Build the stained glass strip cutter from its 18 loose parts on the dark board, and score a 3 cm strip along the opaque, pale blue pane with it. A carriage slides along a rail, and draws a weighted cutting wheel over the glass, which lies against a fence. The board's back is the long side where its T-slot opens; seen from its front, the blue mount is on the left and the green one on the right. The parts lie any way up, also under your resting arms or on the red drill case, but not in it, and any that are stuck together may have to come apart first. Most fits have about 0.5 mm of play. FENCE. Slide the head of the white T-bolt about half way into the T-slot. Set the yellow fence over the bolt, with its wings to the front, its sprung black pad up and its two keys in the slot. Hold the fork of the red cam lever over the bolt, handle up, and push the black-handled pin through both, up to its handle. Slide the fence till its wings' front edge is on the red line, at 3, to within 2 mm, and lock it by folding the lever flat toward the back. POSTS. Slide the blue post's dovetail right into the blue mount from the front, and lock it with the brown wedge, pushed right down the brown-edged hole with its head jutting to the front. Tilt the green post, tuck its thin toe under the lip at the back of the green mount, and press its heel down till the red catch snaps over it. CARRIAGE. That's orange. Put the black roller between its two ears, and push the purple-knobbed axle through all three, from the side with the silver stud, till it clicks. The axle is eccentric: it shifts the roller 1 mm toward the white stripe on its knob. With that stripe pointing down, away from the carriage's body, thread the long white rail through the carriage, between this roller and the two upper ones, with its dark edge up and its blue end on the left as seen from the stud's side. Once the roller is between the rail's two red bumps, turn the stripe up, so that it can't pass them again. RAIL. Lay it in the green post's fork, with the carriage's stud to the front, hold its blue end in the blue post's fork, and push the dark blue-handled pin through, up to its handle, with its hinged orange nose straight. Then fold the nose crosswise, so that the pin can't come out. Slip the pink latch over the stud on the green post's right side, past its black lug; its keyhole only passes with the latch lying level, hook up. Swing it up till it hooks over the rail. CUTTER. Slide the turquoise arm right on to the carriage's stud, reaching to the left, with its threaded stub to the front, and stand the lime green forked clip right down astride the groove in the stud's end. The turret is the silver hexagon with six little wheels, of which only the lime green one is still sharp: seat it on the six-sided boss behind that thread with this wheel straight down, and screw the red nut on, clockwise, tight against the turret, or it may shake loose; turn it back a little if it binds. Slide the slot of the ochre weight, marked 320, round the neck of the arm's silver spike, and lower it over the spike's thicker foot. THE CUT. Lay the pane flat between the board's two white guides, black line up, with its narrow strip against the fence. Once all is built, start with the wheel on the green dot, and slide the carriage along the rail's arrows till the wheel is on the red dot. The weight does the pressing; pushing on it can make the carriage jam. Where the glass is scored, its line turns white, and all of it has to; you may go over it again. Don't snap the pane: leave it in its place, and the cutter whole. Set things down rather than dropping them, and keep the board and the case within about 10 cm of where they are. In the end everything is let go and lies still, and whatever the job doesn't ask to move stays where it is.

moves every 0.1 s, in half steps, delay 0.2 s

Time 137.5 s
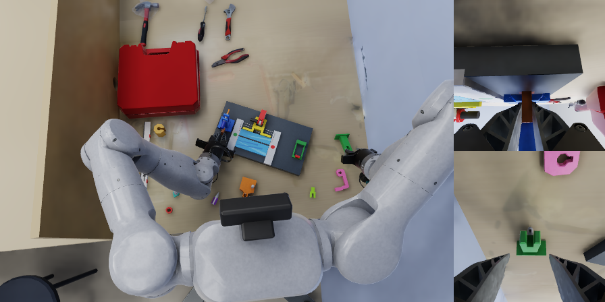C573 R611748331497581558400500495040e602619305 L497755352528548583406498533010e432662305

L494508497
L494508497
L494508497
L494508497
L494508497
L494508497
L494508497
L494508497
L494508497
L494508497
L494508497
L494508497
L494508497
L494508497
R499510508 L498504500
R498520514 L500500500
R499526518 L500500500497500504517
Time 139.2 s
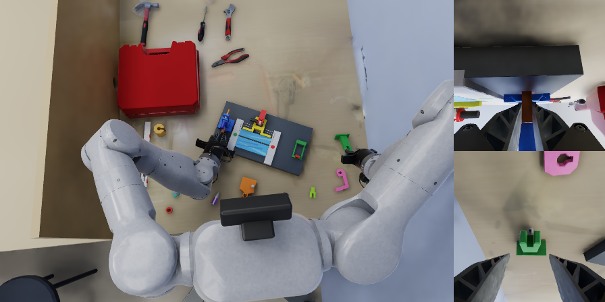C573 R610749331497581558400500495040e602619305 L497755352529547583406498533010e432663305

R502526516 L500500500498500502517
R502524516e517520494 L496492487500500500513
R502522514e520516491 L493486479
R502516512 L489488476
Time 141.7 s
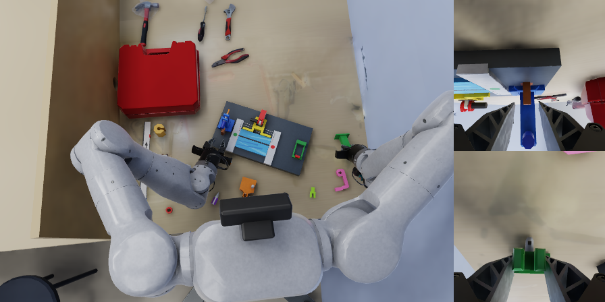C573 R610758338497582558400500495024e607626304 L494751344528550582406497534029e427659303

R499448508 L494492487495510507500
R485478506491490493490 L492488485492512511500
R474494500477480489490 L492486473487522518500
R463490507473472488490 L488478470487526522500
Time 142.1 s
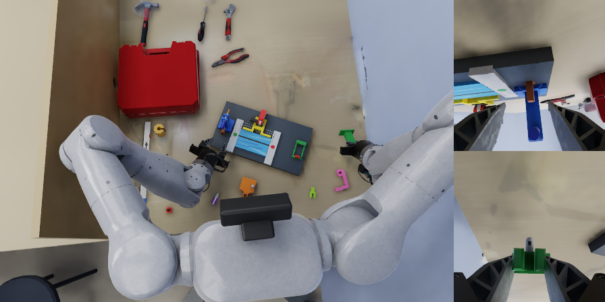C573 R610748338497583556400500494024e603616302 L493749340533556576411492545044e425651303

R462488509473472488490 L488478470487526522500
R464488509476472486490 L490476470487526520500
R464488509476472486490 L488476472487524520500
R465490507473472488490 L488478472487524522500
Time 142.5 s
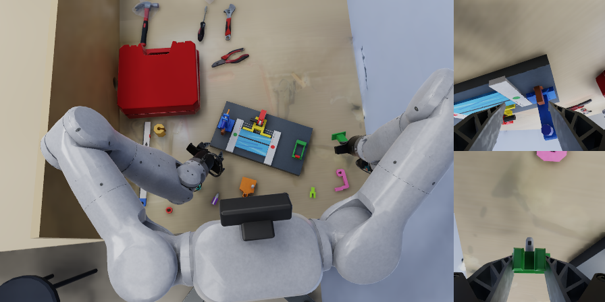C573 R604747337496592538403505477024e593611307 L491746333536569563423485562044e424638302

R464490509473472488490 L490478470489526523500
R466490509475472488490 L490476470489528521500
R465492507475472488490 L490478468487526520500e530426490
R465492505474472486490e425504520 L488478472487526522500e536428489
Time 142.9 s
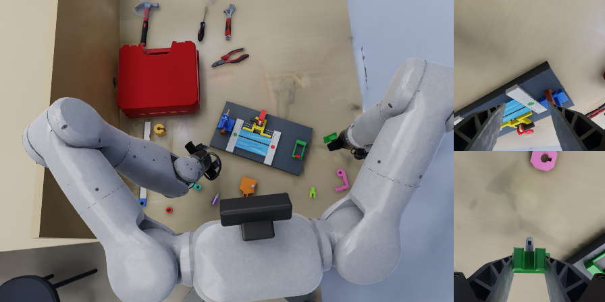C573 R597746336499598518409506459024e580608310 L489742326535580548439481577044e425625300

R465492505474472486490e423508517 L490478470487528522500
R467494505473470488490 L490478472489526521500
R465494505473472488490 L490478470489526521500
R465494505473472488490 L488478470487528522500
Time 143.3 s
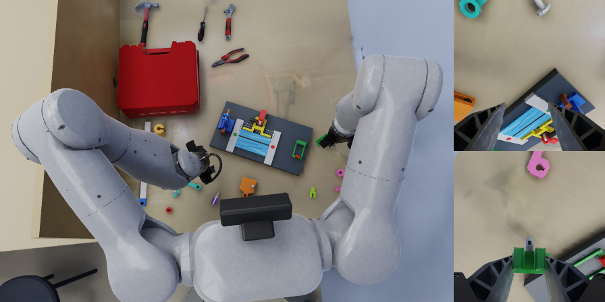C573 R590744336505600498419503442024e567608314 L487739319530590533458482589044e431611297

R465494505473472488490 L492478471487528522500
R465496503474474486490 L492478473489528521500
R463496503473472488490 L492478471487528520500
R463496503471472488490 L492478471487526522500e555460485
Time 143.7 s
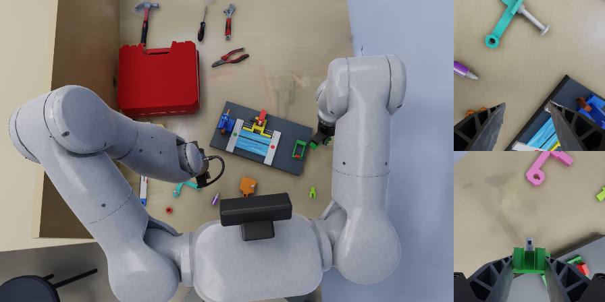C573 R583742336517596478432495426024e555613316 L484734311519597516481488597044e440600293

R465496505473472488490 L494478473489528521500e557464486
R463498505473472488490 L492480473489528521500
R464498501473474488490 L490480472489528523500
R475500503485484494490 L496488487494516513500
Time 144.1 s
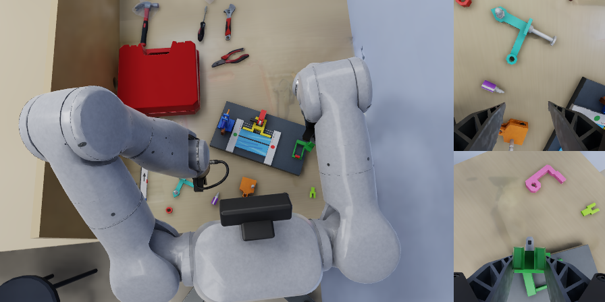C573 R578741336529589465445485418024e546618317 L482731304507600504499496600044e447594291

R477500503485484494490 L502496500499506504500
R480496501481482491490
R477500503485484492490e487526504
R486506500489488494490e501522506
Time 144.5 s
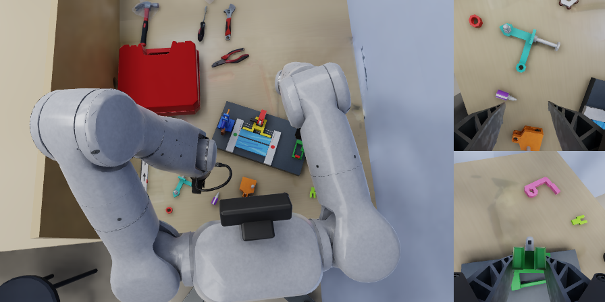C573 R573740336539581457455476414024e540625318 L481729302500600500509500600044e453592289

R484512498490492499490
R490514499492494497490
R490512501492492497490
R492510501492492497490e505520505
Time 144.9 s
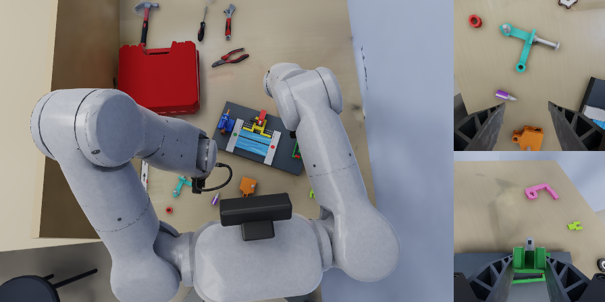C573 R570741336545576454461470413024e538630319 L481729302500600500509500600044e453592289

R492510501494492497490e507520507
R490510497
R496504497
hold
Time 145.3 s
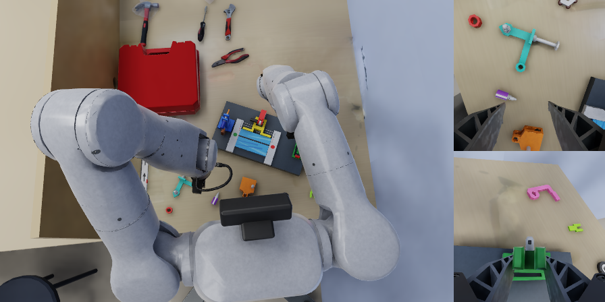C573 R569743336549573453465468412024e538633320 L481729302500600500509500600044e453592289

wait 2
R498504500
R498510500
R498512500
R500512500
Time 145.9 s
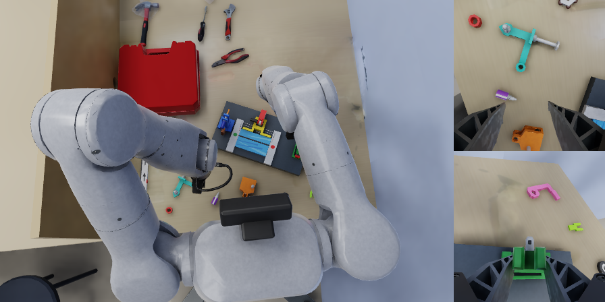C573 R568744336549573453465467412024e538634320 L481729302500600500509500600044e453592289

R500512500e515512506
R500512498e517512506
R498508500
R498504502
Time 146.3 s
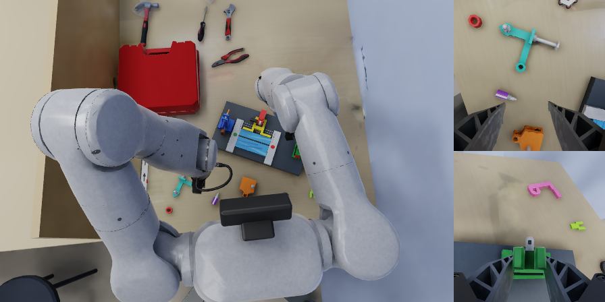C573 R568746336550573453465467412024e539636320 L481729302500600500509500600044e453592289

R495502503
R493502503
R498502502501500504490
R502502500503500508490
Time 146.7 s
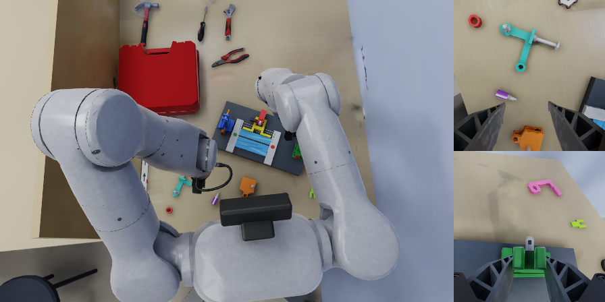C573 R568747336549573453464467413024e541636321 L481729302500600500509500600044e453592289

R502502498505500511490e530480504
R502502498505500511490e532480504
R502502498502502512490
R502502498502502512490
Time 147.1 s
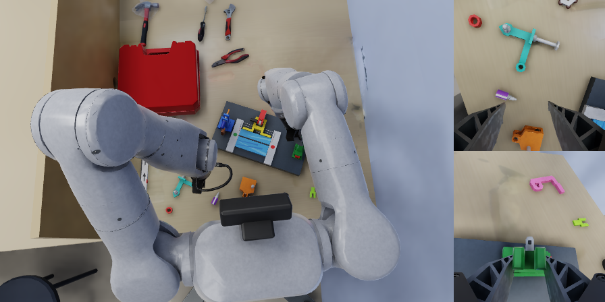C573 R568747336546576454466467412024e543634321 L481729302500600500509500600044e453592289

R502502500505500507490
R501502504
R503502507504500499490
R503502508506500499490
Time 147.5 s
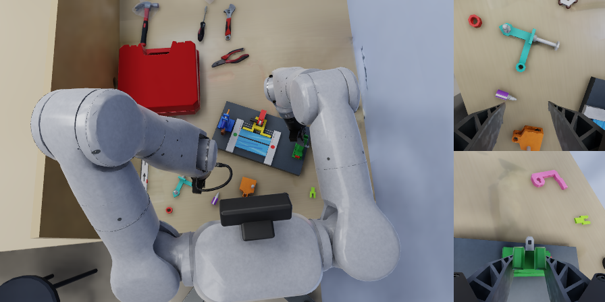C573 R569747336541580456468467411024e547631322 L481729302500600500509500600044e453592289

R503504505510498497490
R501504504512498498490
R502504502512498498490
R500504500512498498490
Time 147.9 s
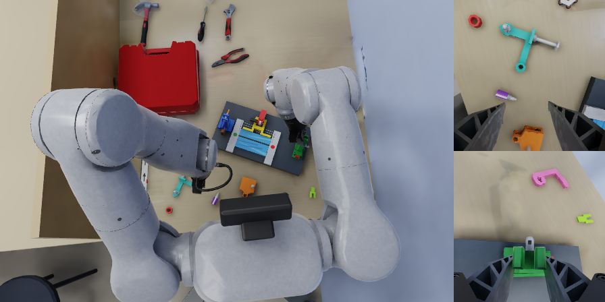C573 R569748336542581459467472410024e547629321 L481729302500600500509500600044e453592289

R500504502513498496490
R500504502513498496490
R500504500510498497490
R500504500510496497490e483490494
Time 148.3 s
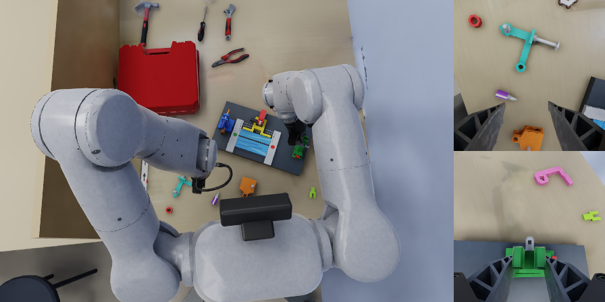C573 R569748336544583465465480408024e547626320 L481729302500600500509500600044e453592289

R500504500510498497490e479492493
R500504500508496497490
R498504498508496497490
R498504498510498497490
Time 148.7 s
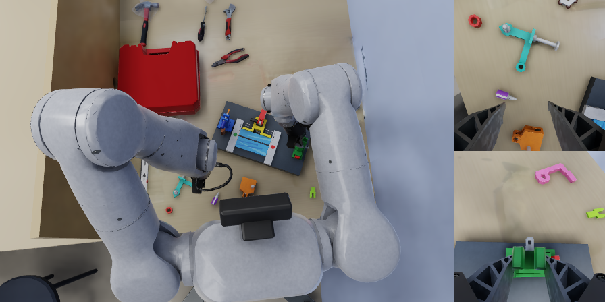C573 R569748335546584471465487407024e545624319 L481729302500600500509500600044e453592289

R498504498510498497490
R498504498508498497490
R498504498508498497490
R498502498508498497490
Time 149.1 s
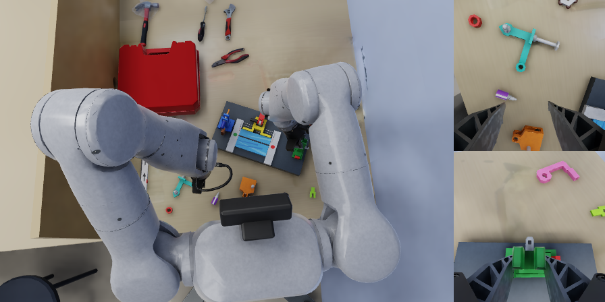C573 R569748334548584477465494406024e544623319 L481729302500600500509500600044e453592289

R498502498507498497490
R499502496506498499490
R497504493
R493506491500500502490e488502498
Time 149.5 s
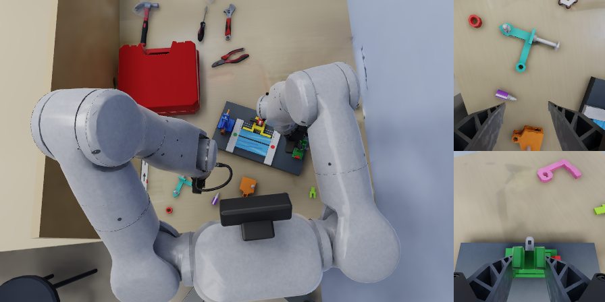C573 R568749334550585481466500406024e543622318 L481729302500600500509500600044e453592289

R492508487
R490510484495500503490
R489512480493500503490
R487514476493502505490
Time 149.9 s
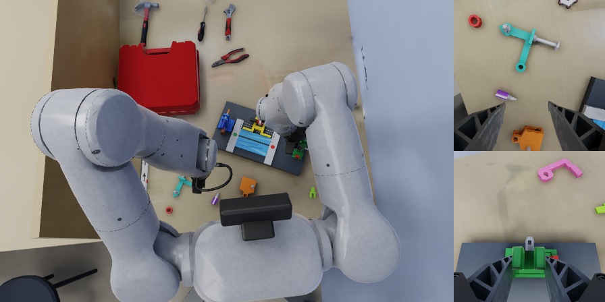C573 R568749334551585483466501406024e542622318 L481729302500600500509500600044e453592289

R487514476493502505490
R487514478495502505490
R487514478495502505490
R487514476495502505490
R487514476493502505490
R487514478493502505490
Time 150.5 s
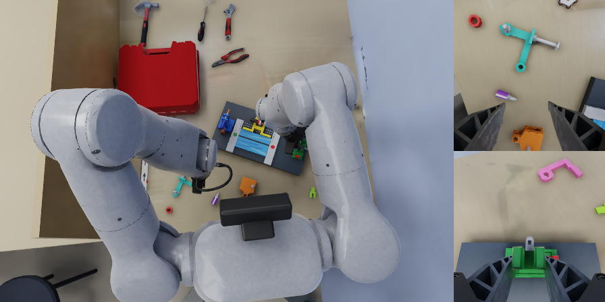C573 R568749334551584483466501406024e541622318 L481729302500600500509500600044e453592289

R487514478493502505490
R487514476495502505490
R487514476495502505490
R487514478495502505490
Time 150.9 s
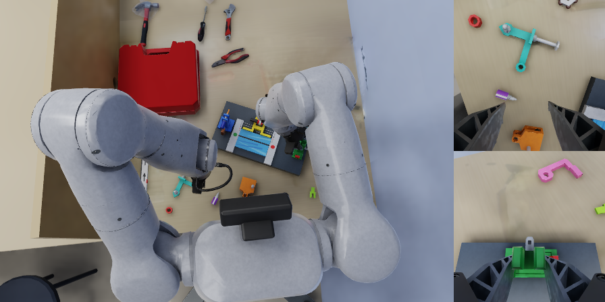C573 R568749334551584482466501406024e541622318 L481729302500600500509500600044e453592289

R487514478493500505490
R487514478493500505490
R487514476495502505490
R493506489495502505490
